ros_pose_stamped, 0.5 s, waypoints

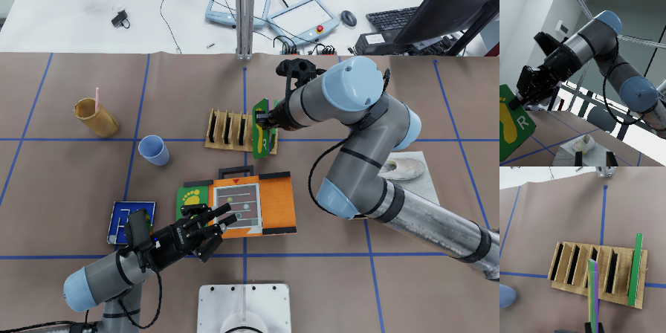R 519 -64 250, 29 34 -89, 11 -94 -33, 7. L 283 32 287, 46 -89 0, -82 -42 39, 28. Camera 191 -3 820, 35 -2 -94, -2 -100 2
right_pose: {position: {x: 0.5186, y: -0.0642, z: 0.2502}, orientation: {x: -0.973, y: -0.029, z: -0.152, w: 0.172}}
right_gripper: {position: 0.0071}
left_pose: {position: {x: 0.2828, y: 0.0318, z: 0.2870}, orientation: {x: 0.665, y: -0.239, z: 0.518, w: 0.481}}
left_gripper: {position: 0.0280}

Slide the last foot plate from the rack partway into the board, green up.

right_pose: {position: {x: 0.4415, y: -0.0324, z: 0.1876}, orientation: {x: -0.914, y: -0.042, z: -0.226, w: 0.335}}
right_gripper: {position: 0.0000}
left_pose: {position: {x: 0.2829, y: 0.0316, z: 0.2869}, orientation: {x: 0.665, y: -0.239, z: 0.518, w: 0.481}}
